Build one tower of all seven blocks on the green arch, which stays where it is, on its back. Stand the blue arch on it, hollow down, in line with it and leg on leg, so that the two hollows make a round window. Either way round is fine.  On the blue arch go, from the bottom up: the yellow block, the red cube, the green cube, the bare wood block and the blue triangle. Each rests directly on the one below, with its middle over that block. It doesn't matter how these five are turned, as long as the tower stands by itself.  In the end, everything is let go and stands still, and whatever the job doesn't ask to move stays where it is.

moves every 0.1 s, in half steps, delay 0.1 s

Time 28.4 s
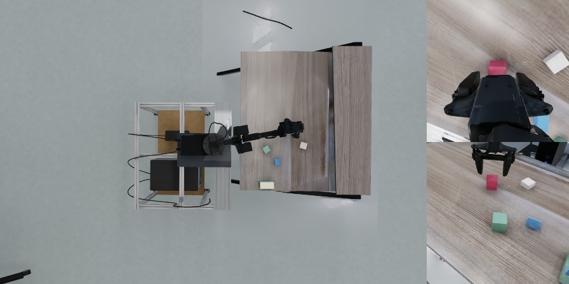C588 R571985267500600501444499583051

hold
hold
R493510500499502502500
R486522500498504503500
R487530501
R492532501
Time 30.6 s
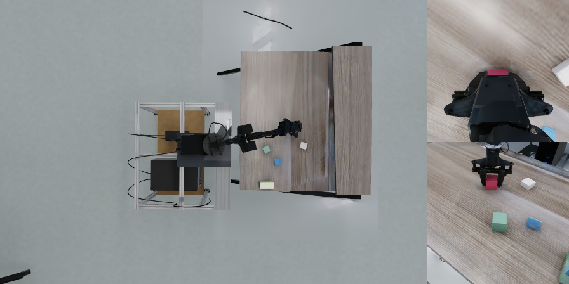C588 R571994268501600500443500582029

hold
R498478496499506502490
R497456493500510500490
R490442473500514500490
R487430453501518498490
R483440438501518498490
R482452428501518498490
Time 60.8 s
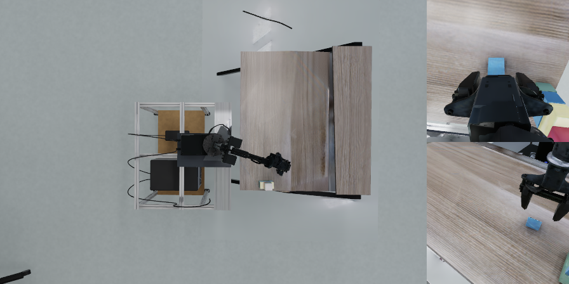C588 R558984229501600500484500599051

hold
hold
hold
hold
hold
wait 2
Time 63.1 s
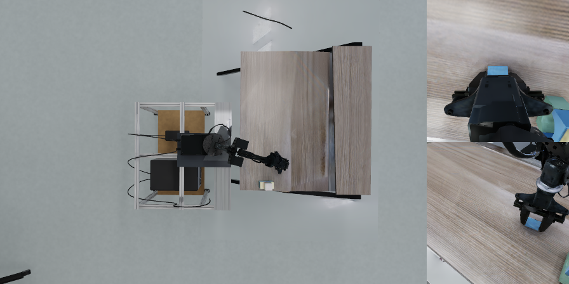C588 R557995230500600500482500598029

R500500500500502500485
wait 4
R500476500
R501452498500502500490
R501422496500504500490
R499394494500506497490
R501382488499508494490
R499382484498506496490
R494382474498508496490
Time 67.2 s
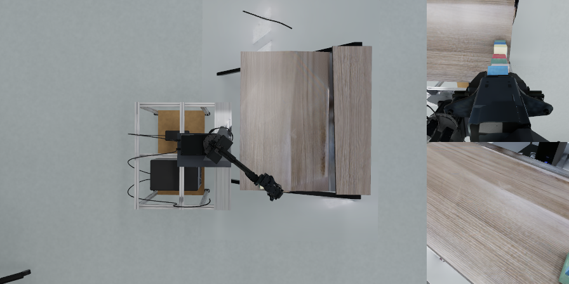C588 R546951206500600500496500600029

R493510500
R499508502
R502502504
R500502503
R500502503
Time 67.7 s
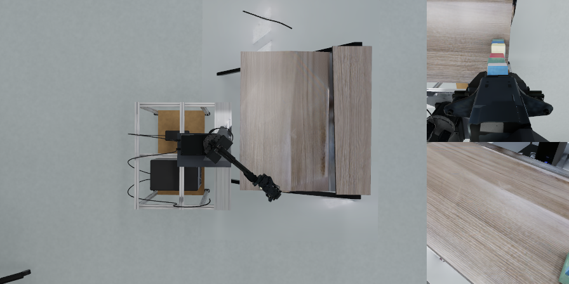C588 R544953205500600499496501600029

R502502504
R502502504503500500516
R502502504503500500516
R500502503501500498512
hold
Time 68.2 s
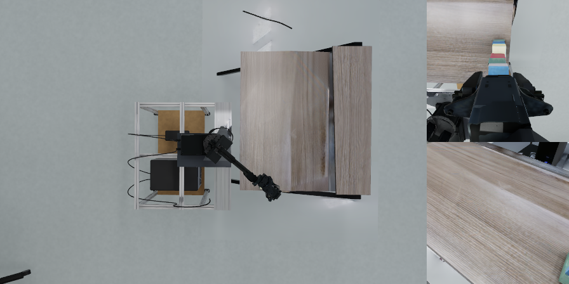C588 R544954205501600500496500600043

hold
hold
hold
R500484500500500500508
R501466498500500500508
R499450502
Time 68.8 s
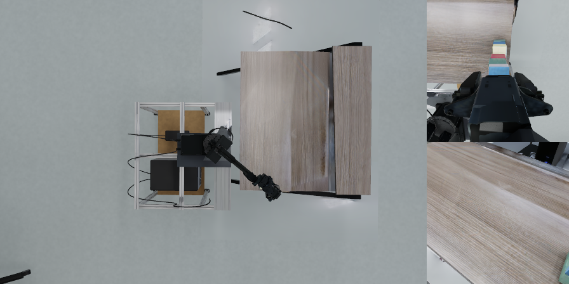C588 R544953205501600500496500600049

R499436502
R504438508
R510440517
R514450525
R519460528
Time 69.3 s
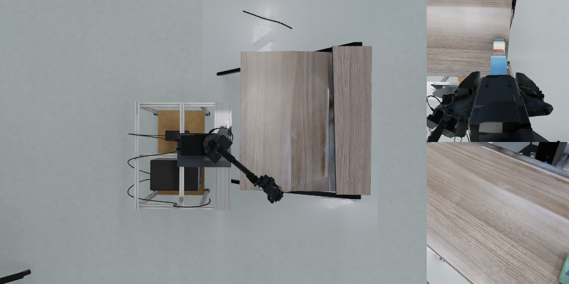C588 R545939206502600500496500600051

R512478521
R505492511
R500498507
R498498506
R498498506
hold
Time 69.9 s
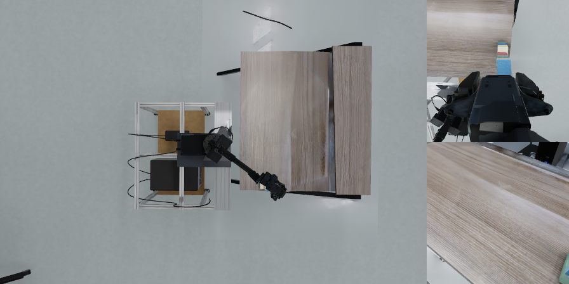C588 R547935208503600499495501600051

hold
hold
hold
hold
hold
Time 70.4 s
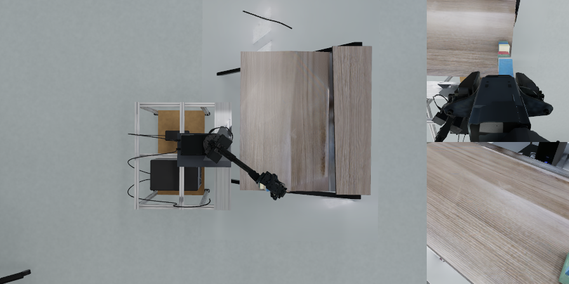C588 R547935209502600500495500600051

hold
hold
hold
hold
hold
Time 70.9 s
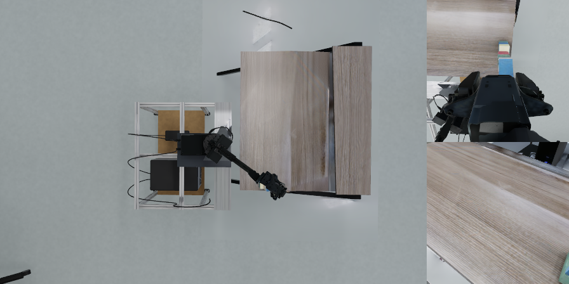C588 R547935209502600500496500600051

hold
hold
hold
hold
hold
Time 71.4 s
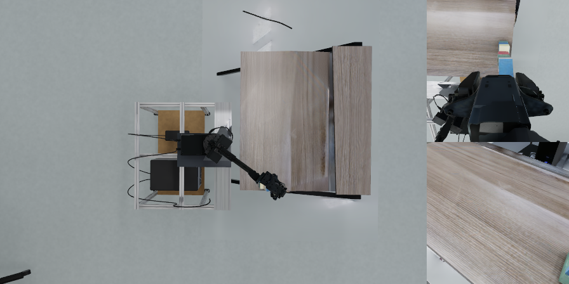C588 R547935209502600500496500600051

done
